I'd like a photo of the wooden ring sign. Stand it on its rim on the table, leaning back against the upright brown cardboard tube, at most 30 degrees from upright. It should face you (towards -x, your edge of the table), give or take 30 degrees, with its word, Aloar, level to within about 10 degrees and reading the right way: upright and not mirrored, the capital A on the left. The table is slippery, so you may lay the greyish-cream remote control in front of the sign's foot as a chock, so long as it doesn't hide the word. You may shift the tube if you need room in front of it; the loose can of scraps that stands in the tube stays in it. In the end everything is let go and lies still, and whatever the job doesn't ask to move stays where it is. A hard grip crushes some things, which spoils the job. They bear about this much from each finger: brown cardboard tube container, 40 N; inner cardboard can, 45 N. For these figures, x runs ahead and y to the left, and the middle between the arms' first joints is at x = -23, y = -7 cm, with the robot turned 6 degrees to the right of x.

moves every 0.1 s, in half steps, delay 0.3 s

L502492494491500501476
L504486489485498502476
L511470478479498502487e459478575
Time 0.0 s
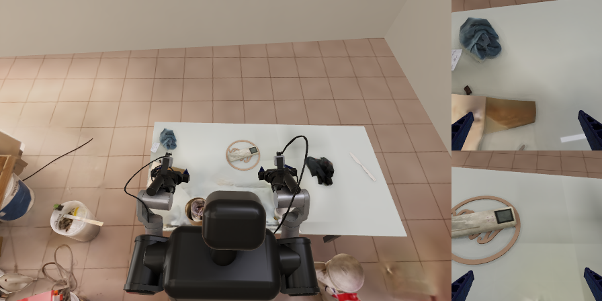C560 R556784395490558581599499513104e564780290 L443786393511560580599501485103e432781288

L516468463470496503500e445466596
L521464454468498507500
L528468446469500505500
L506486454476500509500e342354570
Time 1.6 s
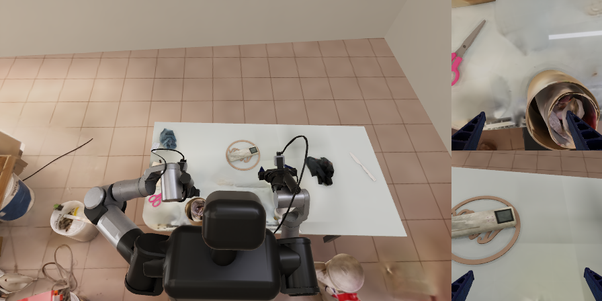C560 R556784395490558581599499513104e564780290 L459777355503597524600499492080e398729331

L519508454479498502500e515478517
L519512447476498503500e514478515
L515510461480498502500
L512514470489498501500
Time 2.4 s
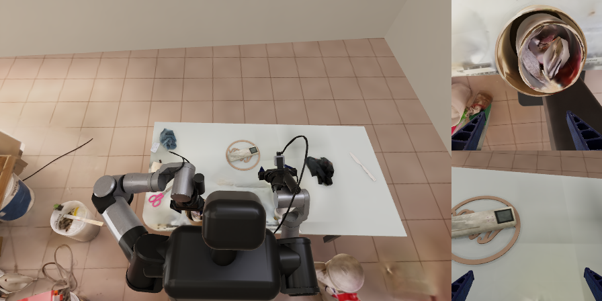C560 R556784395490558581599499513104e564780290 L466780335500600496600500496080e404724338

L504508489
L504508489498500499500e499468502
L504508489e497460503
L501506492
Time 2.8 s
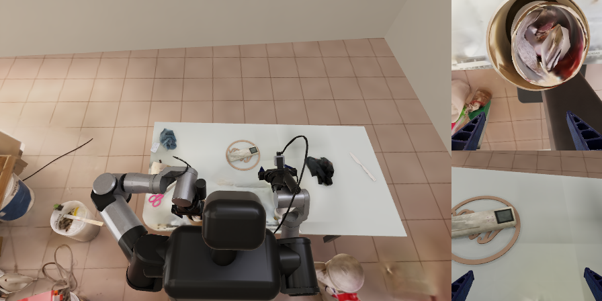C560 R556784395490558581599499513104e564780290 L467783332500600495600500495080e404720338

L503508490497500501500
L504506493
L501502498e500482500
Le498480499
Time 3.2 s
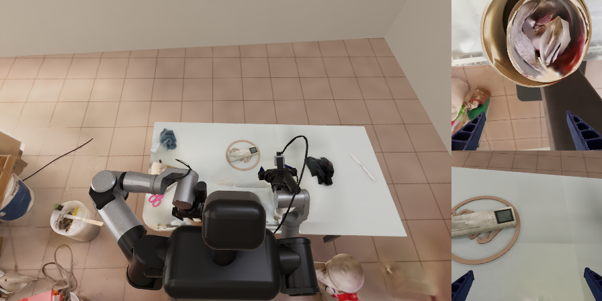C560 R556784395490558581599499513104e564780290 L468784330500600494600500496080e404716338

hold
hold
hold
L504512499
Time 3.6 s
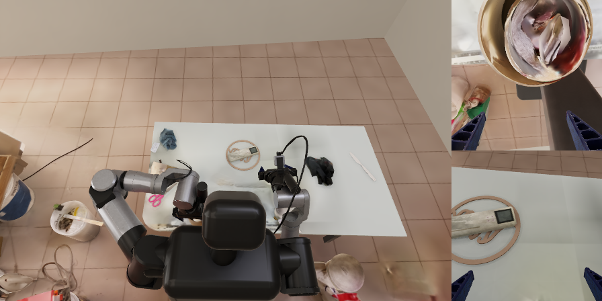C560 R556784395490558581599499513104e564780290 L468785329499600493600500496080e404715339

L507526498503500499500
L509544497503498499500
L510556495502496501500
L510560495502496501500
L509560499504496501500e511530504
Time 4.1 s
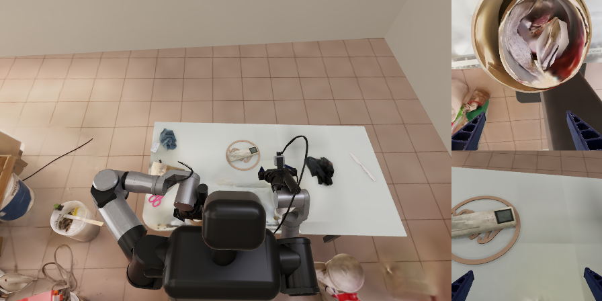C560 R556784395490558581599499513104e564780290 L469788330500600495600500496080e405717339

L507554511506492500500
L505548523509490499500
L502528534511494499500
L497512541512498502500
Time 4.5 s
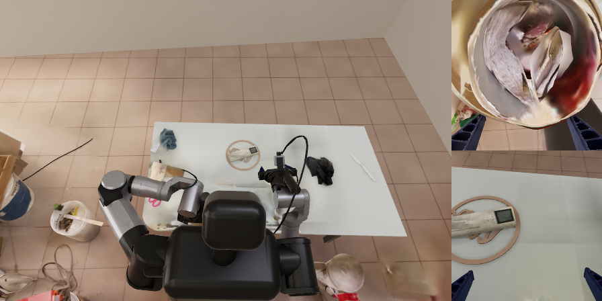C560 R556784395490558581599499513104e564780290 L471800330500600499600500498080e407723340

L498504558516498501500
L499502571518500502500
L497502549512500502500
L496502551511498499500
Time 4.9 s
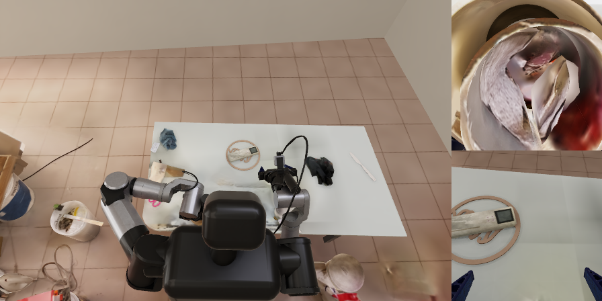C560 R556784395490558581599499513104e564780290 L472805338500600507600499502080e407726339

L498502566513500500500
L495502574516498501500
L498502573516498501500e503510499
L498504573515500500500e503514499
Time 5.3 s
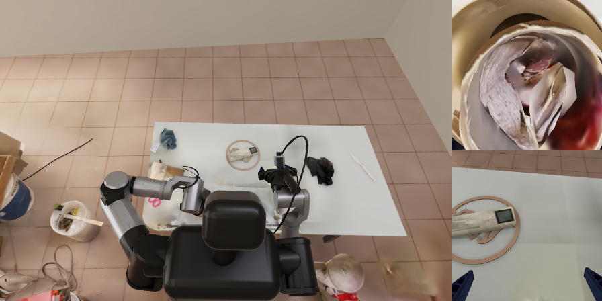C560 R556784395490558581599499513104e564780290 L471805349500599517600499502080e408725340

L497504570513498500500
L499504571513498500500
L498502573515500500500
L498502573515500500500
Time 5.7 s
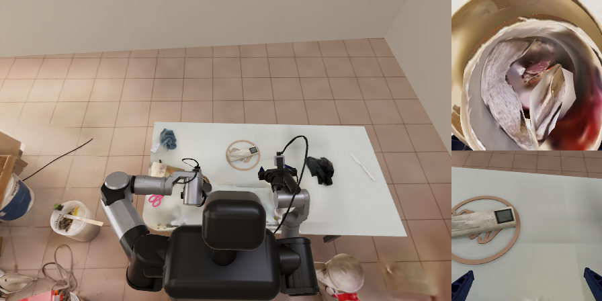C560 R556784395490558581599499513104e564780290 L471806364500596528600500502080e408726340

L498502573513498500500
L497502575513498500500
L496500572515500500500e510516501
L496502572514500502500e512520502
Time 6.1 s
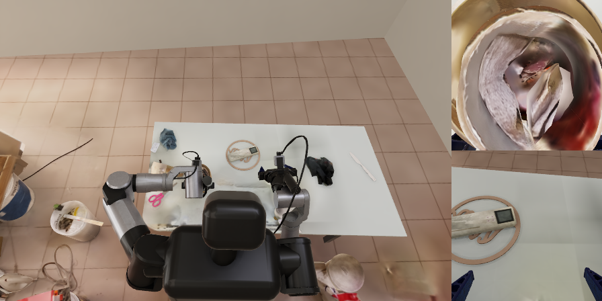C560 R556784395490558581599499513104e564780290 L471806379500593537600499502080e409727340

L497504570513498500500
L497504570513498500500
L497504570513498500500
L497504575513498500500
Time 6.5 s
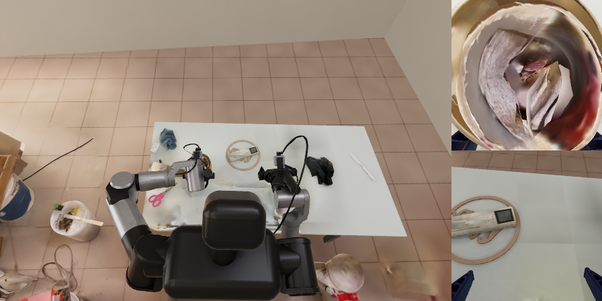C560 R556784395490558581599499513104e564780290 L471806393500589546600500501080e412729341

L495500574512500502500
L495500563510500501500
L496500553508498501500e516514503
L497500543508498501500e515516500
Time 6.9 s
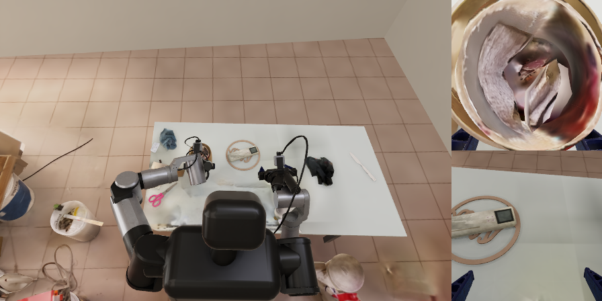C560 R556784395490558581599499513104e564780290 L470807408500585553600499502081e415731342

L498502533506500500500
L497502524
L498500520504500499500
L498498518
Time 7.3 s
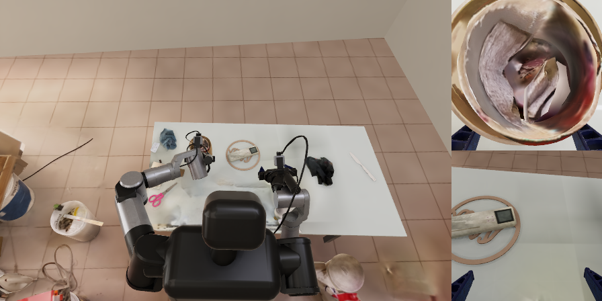C560 R556784395490558581599499513104e564780290 L470807418499581558600500502081e419733343

L499500516
L500500515
L500498515504498501500
L499498516
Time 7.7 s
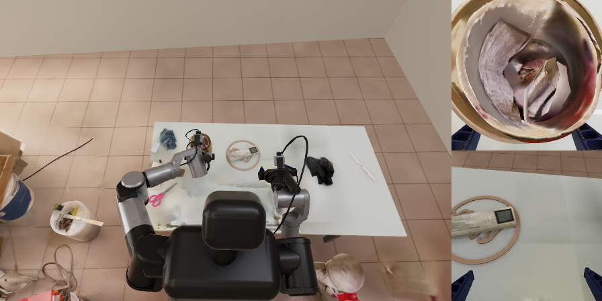C560 R556784395490558581599499513104e564780290 L470807422499580560600499502081e420733343

L500498515
L499498510
L501498504
hold
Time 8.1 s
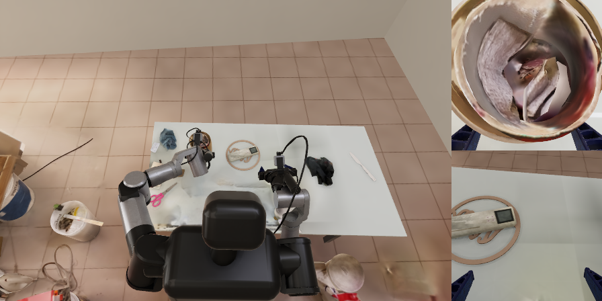C560 R556784395490558581599499513104e564780290 L470808424499579561600500503081e421734344

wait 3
L506494481503504499500
L513492458503506499500
L522496450501520503500
L531496455505532504500
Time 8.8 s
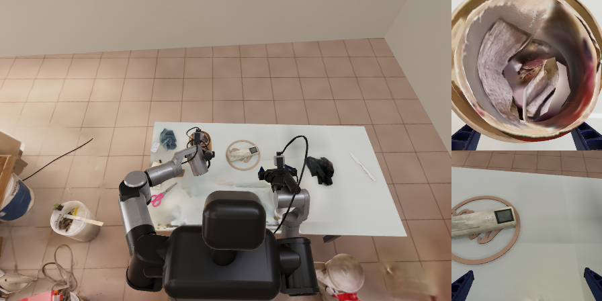C560 R556784395490558581599499513104e564780290 L470807424499579562600500502081e421733344

L537494468508536502500
L545498470506538502500
L552496481506538502488
L553496485505536504488
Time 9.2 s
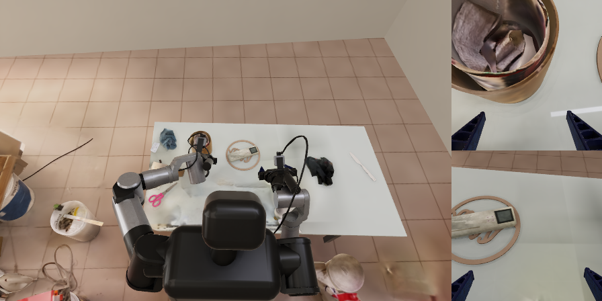C560 R556784395490558581599499513104e564780290 L476805417508576564599501486081e416733342

L559496493505536504493e510508503
L565494500506536502500e515510505
L561498505506534500500
L560498510506534502500
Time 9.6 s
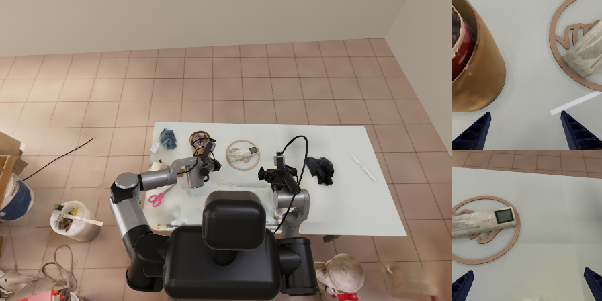C560 R556784395490558581599499513104e564780290 L487804413524574562591504459069e414732342

L560498515506536502500
L559498521508536502500
L528500517506518502500
L524500518504516501500
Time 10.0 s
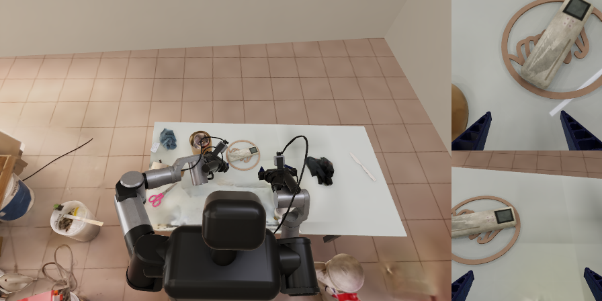C560 R556784395490558581599499513104e564780290 L500803413540572557577507436069e419732343

L532504518503522503500
L531500522506520502500
L521502521504514501500
L513504519502510501500
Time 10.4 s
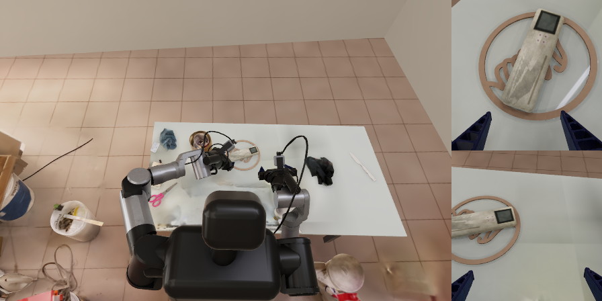C560 R556784395490558581599499513104e564780290 L509804416549571551564510423069e424730346

L512500516502508501500
L508502515501506503500
L509502511502506501500e515512500
L507502511502506501500e511514499
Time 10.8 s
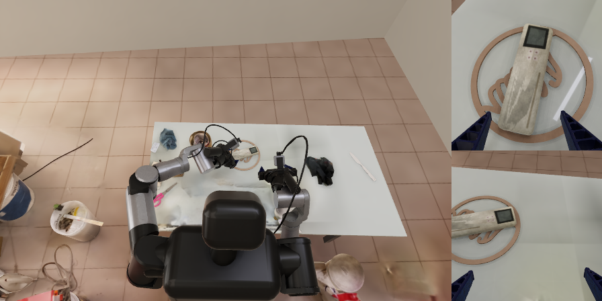C560 R556784395490558581599499513104e564780290 L514804420554570547555513417069e430729348

L504506508
L506504508500502500500
L505504506500504500500
L501502504
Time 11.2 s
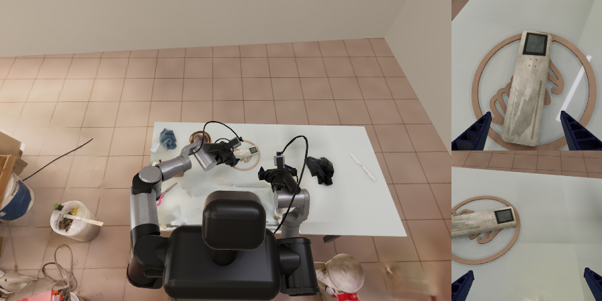C560 R556784395490558581599499513104e564780290 L516804422556570545550514415069e433731348

L497504501
L498504499
L499504497
L497504497
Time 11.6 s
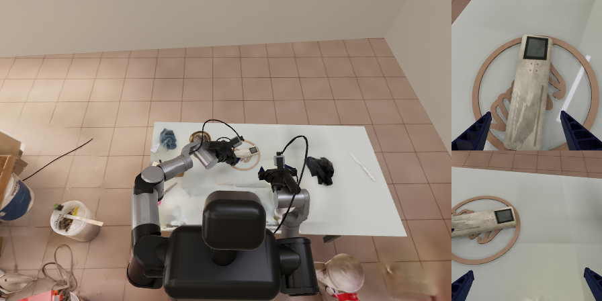C560 R556784395490558581599499513103e564780290 L517804423557569544549515414069e435731348

L499502497
L497502501
hold
hold
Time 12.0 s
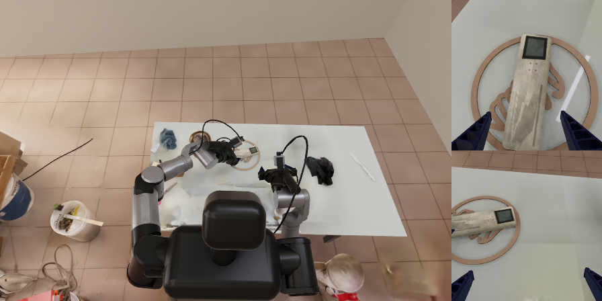C560 R556784395490558581599499513103e564780290 L517804423557569544549514414069e435731348

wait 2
L505516504
L511534512
L505526510
L502520513500496500500
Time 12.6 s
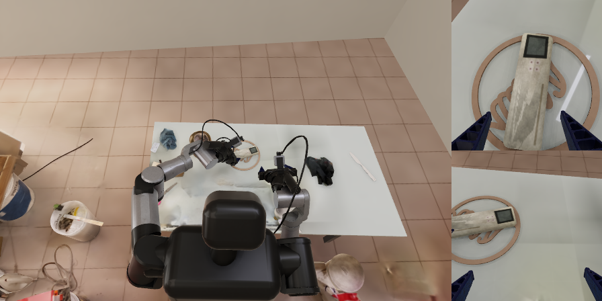C560 R556784395490558581599499513103e564780290 L517805423557570544549514414069e436732348

L506520514
L507524511
L499514510500496500500
L498512506
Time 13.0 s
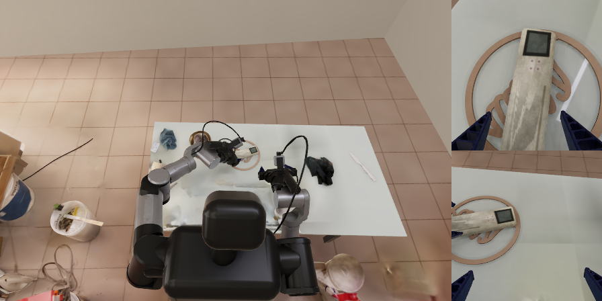C560 R556784395490558581599499513103e564780290 L519810425557570544549514414069e441735347

L501512504
L501514504
L501510504
L501510504
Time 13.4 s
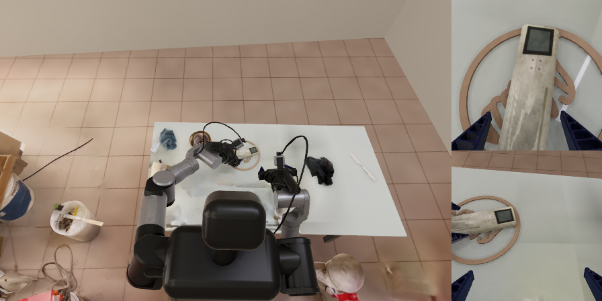C560 R556784395490558581599499513103e564780290 L520814426556570544550514415069e444738346

L501510504
L501510504
L499506504500500500460
L499500504500500500460
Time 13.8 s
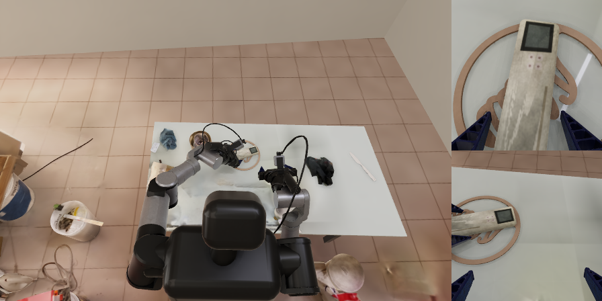C560 R556784395490558581599499513103e564780290 L520816426556570544550514415069e447740346

L497500503500498500460
L499500502500500500460
L500500500500500500460
L500500500500500500460
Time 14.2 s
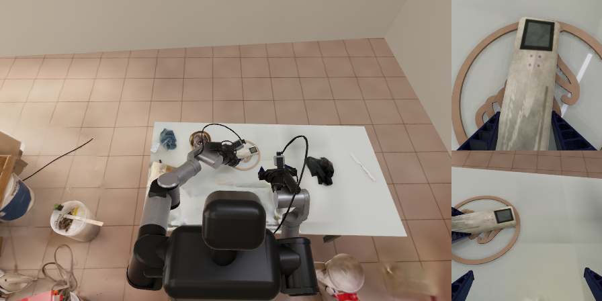C560 R556784395490558581599499513103e564780290 L520817427556570544550514415050e448740345

hold
hold
hold
hold
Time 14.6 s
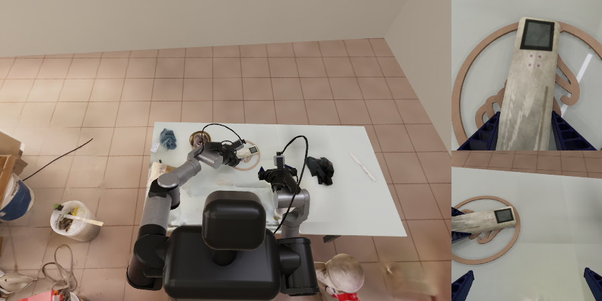C560 R556784395490558581599499513103e564780290 L520817427556570544550514415050e448740345

L496482492
L491464482
L477454472503506499490
L466458460503508499490
L467470466
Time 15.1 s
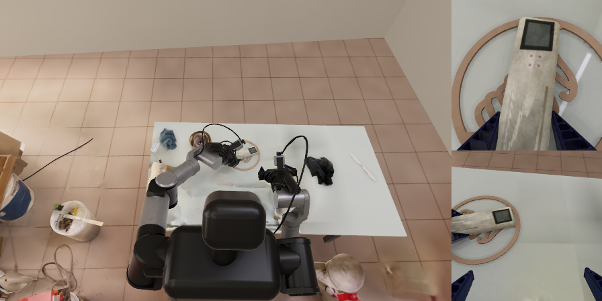C560 R556784395490558581599499513103e564780290 L518816425555571544551513415050e444739346

L465480464
L455482463500506500490
L453492468
L455498469e442504478
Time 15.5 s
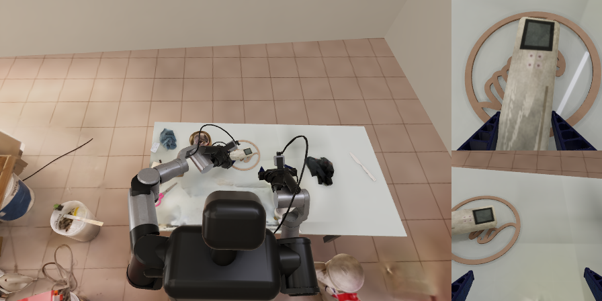C560 R556784395490558581599499513103e564780290 L511809419556570543549514414050e429733346

L446500466501502498490e436504471
L448500473
L451500476501504498490
L445504474
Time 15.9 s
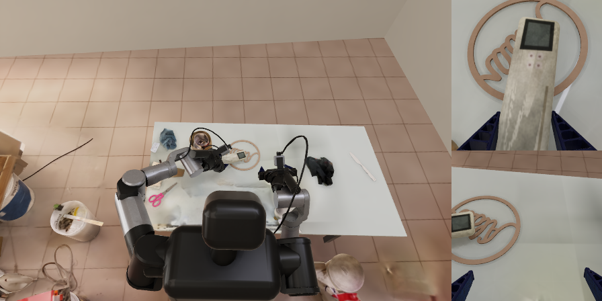C560 R556784395490558581599499513103e564780290 L501808413557571542547514413050e417731343

L443510480
L450512480500502500490
L450512486
L447514489
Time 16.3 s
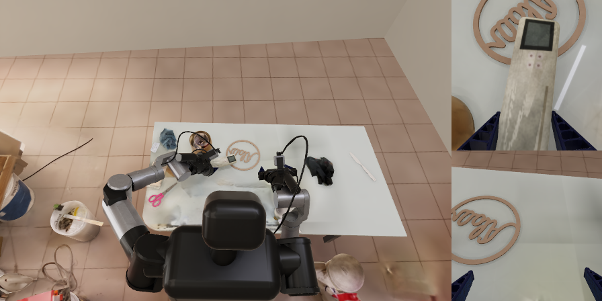C560 R556784395490558581599499513103e564780290 L489809408558570541546514412050e407729338

L470506495500502500490
L478506504e492514487
L478508510e493520487
L476512509
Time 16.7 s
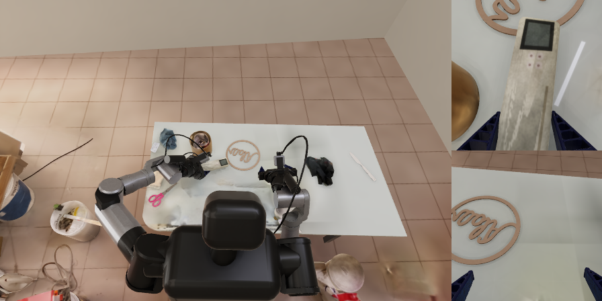C560 R556784395490558581599499513103e564780290 L479811405558570540545514412050e401729334

L483508507
L487506508501502498490
L488506505
L487504507
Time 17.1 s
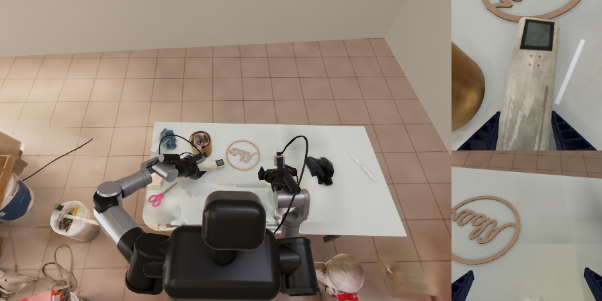C560 R556784395490558581599499513103e564780290 L475813406559570540544514411050e400731332

L490502505
L490502505
L492504504
L495502503
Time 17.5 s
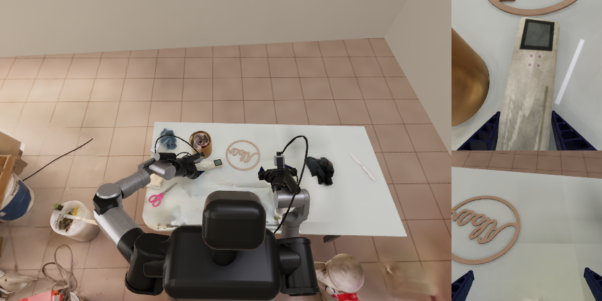C560 R556784395490558581599499513103e564780290 L472815407559570540543514411050e399733331

hold
hold
hold
hold
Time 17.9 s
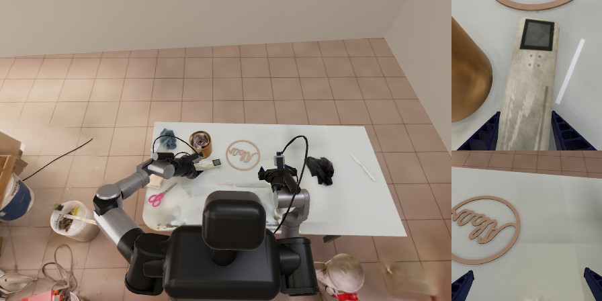C560 R556784395490558581599499513103e564780290 L471815408559570540543514411050e399734330

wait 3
L500504500
L500508500
L503512499
L503510499
L502510501
L502510501
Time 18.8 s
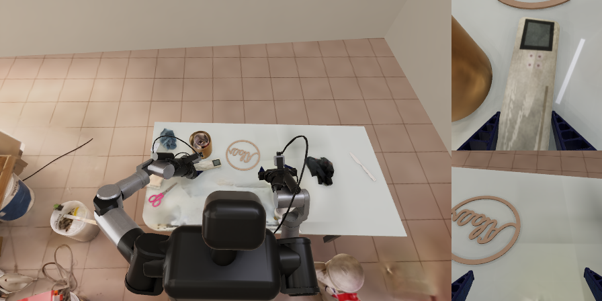C560 R556784395490558581599499513103e564780290 L471816408559570540543514411050e399735330

L502510501
L503512499
L500500500
L500500500
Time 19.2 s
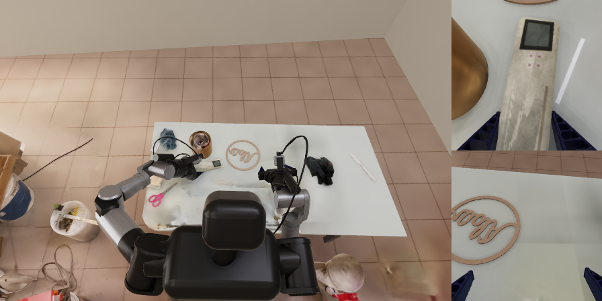C560 R556784395490558581599499513103e564780290 L471818408559570540543514411050e400736330

hold
hold
hold
hold
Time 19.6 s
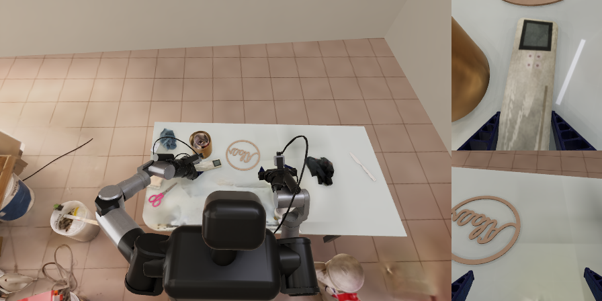C560 R556784395490558581599499513103e564780290 L471818408560570540543514411050e400736330

R486508504495494496460 L500502500502500501517
R472516510489486494460 L501502498502500501517
R453524517484478491460e547482550 L501500498500500500514
R441528521481474488461e555474564
R460522515487480489473
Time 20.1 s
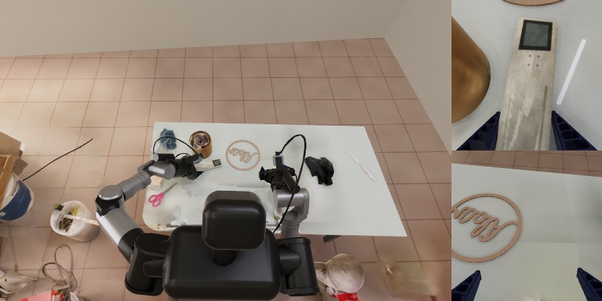C560 R555785395489560579599498516080e565779292 L471818408559570540543514411057e400736330

R457520516488482492489 L493486496
R446526519482478490500e518470562 L484470491
R451518516486482491500e524470556 L488472492e481490486
R459520516487482489500 L483466482498496499500e473480481
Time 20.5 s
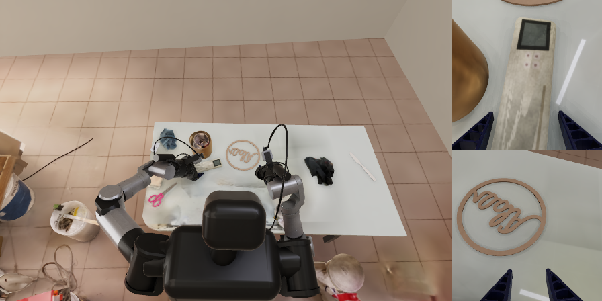C560 R545789399482569570595494531032e572775303 L471818408559570540543514411065e400736330

R445528516482476490500 L468458469494490500500
R455520515486482491500 L472462476496494501500
R455520515486482491500e496466553 L476466471496494501500
R446526517482478490500e493456563 L463464463491488501500
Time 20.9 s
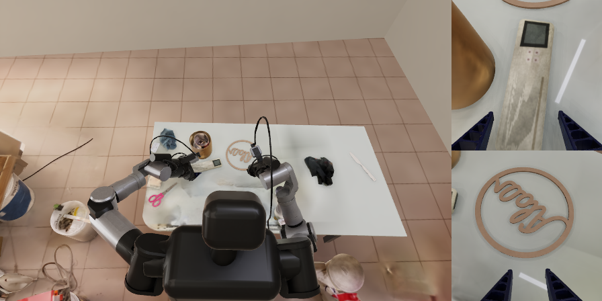C560 R535794402477578559589492545032e573770314 L467812405558571541546513412065e395731327

R461520517487482489500 L468470469495490503500
R464522514487482489500 L468474467495490503500
R458528514482478490500 L461472458491488501500
R465524510485482493500e480460544 L466476468494492500500
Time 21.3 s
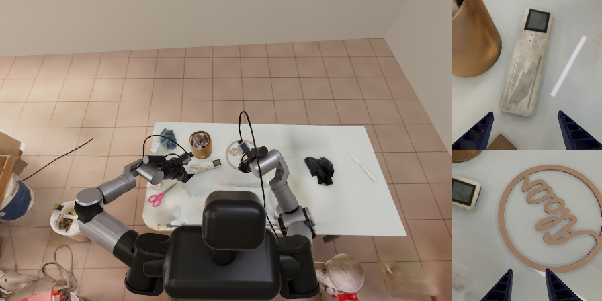C560 R525798405475585546581492558032e570763325 L459805399554573542552510415065e388722322

R474524509486482491500e483456541 L469478465494492500500
R476532509483478488500 L457476457493488502500
R478524510486482491500 L463480465495490503500
R486528504486484491500 L467482466494490500500
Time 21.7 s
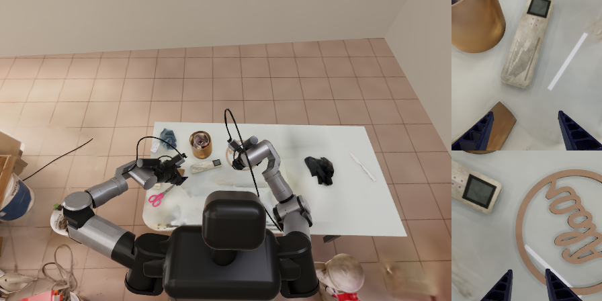C560 R517803407474591534571495570032e565755334 L451800392550576542558506419065e383714316

R491532501484482491500 L465478464494490500500
R491528501486484491500 L464478468493490502500
R497516501493492496500e482468517 L485488481496494501500
R498506499e501482509 L488490486497496501500
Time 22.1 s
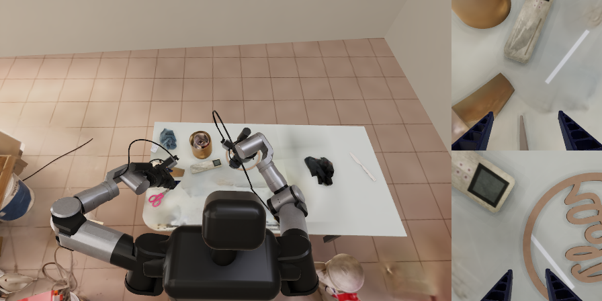C560 R514809409477595520560498580032e559748340 L443795385546578542565504424065e380707309

R506502502 L485488483497496501500
L482488484496494501500
L488492486496494499500
L491492489
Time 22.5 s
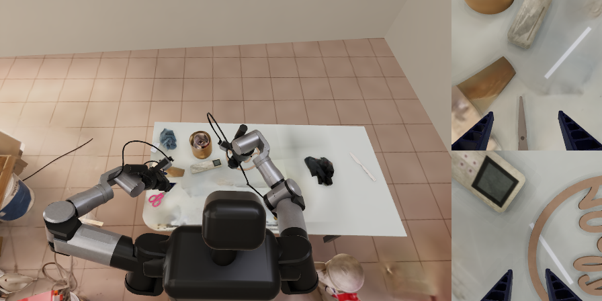C560 R513812409478596514555500583032e555743343 L438793381543580542568502427065e379702304

L493492489
L494494492498498499500
L494494494
L494494494498496499500
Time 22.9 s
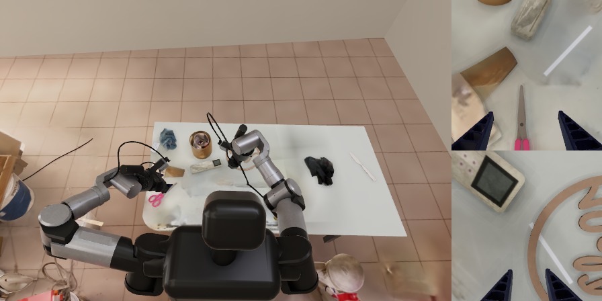C560 R513812409478596514556500583032e555743343 L435791378541581542570501429065e379699301

Re506490506 L494494494
Re506490506 L497496495
R504500501
hold
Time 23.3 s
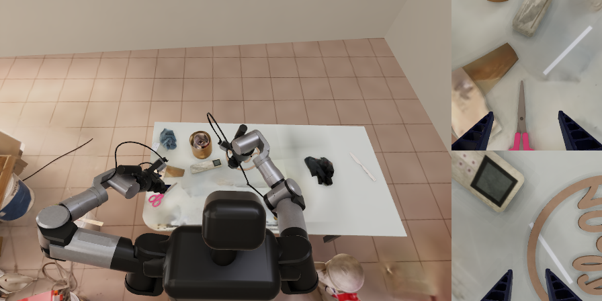C560 R513812409478596514556501583032e555742343 L434790377541581542572500430065e378698299

R497502497
hold
hold
hold
